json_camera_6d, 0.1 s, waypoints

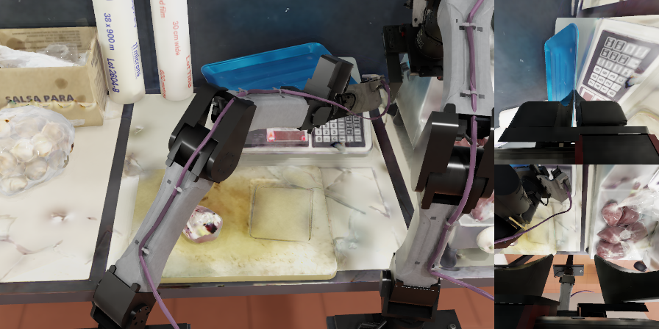R 290 -123 998, -1 34 94, 100 -3 3, 87. L 149 -137 1296, 25 -22 94, 27 95 15, 2. Camera 889, 0 -74 -67
{"right": {"position": [0.290, -0.123, 0.998], "rotation": [-0.034, -0.940, 0.339, 0.999, -0.027, 0.025], "gripper": 0.087}, "left": {"position": [0.149, -0.137, 1.296], "rotation": [0.931, -0.212, -0.299, 0.265, 0.952, 0.151], "gripper": 0.002}}

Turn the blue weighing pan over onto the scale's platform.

{"right": {"position": [0.290, -0.123, 0.998], "rotation": [-0.035, -0.941, 0.338, 0.999, -0.028, 0.025], "gripper": 0.083}, "left": {"position": [0.150, -0.135, 1.298], "rotation": [0.936, -0.196, -0.293, 0.242, 0.962, 0.129], "gripper": 0.000}}
